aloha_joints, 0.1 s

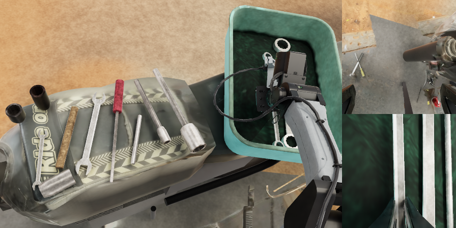R joints -20 97 81 -42 15 -11, 391 -492 38, 40 -41 -82, -29 -90 31, 12. L joints 13 78 98 -83 5 12, 280 358 168, 46 1 -89, -1 -100 -1, 98. Camera 60 -7 752, 42 -24 -88, -26 -96 13
[0.224, 1.360, 1.714, -1.453, 0.095, 0.218, 1.00, -0.342, 1.698, 1.418, -0.738, 0.255, -0.186, 0.12]

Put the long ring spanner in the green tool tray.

[0.224, 1.360, 1.714, -1.453, 0.095, 0.218, 1.00, -0.340, 1.697, 1.392, -0.728, 0.305, -0.173, 0.00]
